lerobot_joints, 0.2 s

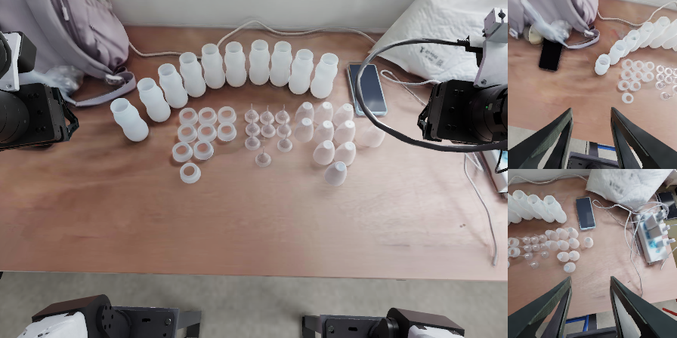R joints -6 69 73 -63 1 1, 290 -265 236, 51 -7 -85, -14 -99 0, 53. L joints 12 67 70 -63 0 0, 272 289 229, 49 11 -86, 21 -98 0, 52. Camera 50 -10 564, 43 2 -90, 4 -100 -1
{"right_j1.pos": -6.5, "right_j2.pos": 69.2, "right_j3.pos": 72.9, "right_j4.pos": -62.5, "right_j5.pos": 0.9, "right_j6.pos": 1.2, "right_grip.pos": 54, "left_j1.pos": 11.9, "left_j2.pos": 67.0, "left_j3.pos": 70.5, "left_j4.pos": -63.4, "left_j5.pos": -0.1, "left_j6.pos": -0.1, "left_grip.pos": 53}

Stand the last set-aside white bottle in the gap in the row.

{"right_j1.pos": -7.9, "right_j2.pos": 67.2, "right_j3.pos": 70.6, "right_j4.pos": -63.6, "right_j5.pos": -0.1, "right_j6.pos": 0.3, "right_grip.pos": 53, "left_j1.pos": 11.9, "left_j2.pos": 67.0, "left_j3.pos": 70.5, "left_j4.pos": -63.4, "left_j5.pos": -0.1, "left_j6.pos": -0.1, "left_grip.pos": 54}
